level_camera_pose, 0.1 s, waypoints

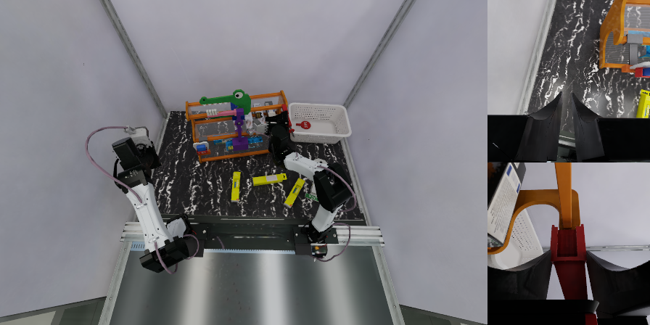R 184 684 634, 12 -1 99, -1 -100 0, 49. L -374 678 409, -16 57 81, 98 0 20, 14. Camera 975, -1 87 49, 100 1 0
R546671408512499599499400500049 L407669352484557581598500520014

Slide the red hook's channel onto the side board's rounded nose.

R551671407513499599499400499006 L407669352485557581598499519014
